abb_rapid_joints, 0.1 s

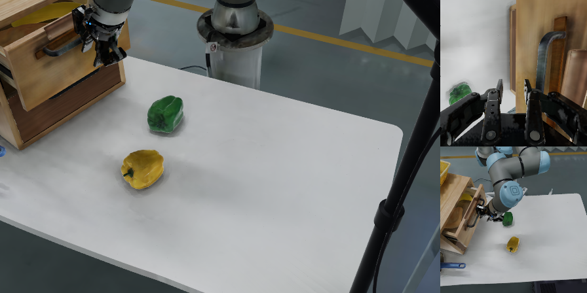R joints 134 -109 -80 -99 66 38, 558 203 253, 9 -49 -87, 17 -85 50, 36. Camera 895 1075 929, -42 -54 -73, -79 61 0
MoveAbsJ [134.2,-108.6,-80.3,-99.2,65.5,38.0], vmax, fine, tool0;
g_MoveTo 35.6;

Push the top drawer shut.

MoveAbsJ [132.5,-107.4,-81.7,-98.0,64.9,36.2], vmax, fine, tool0;
g_MoveTo 36.0;
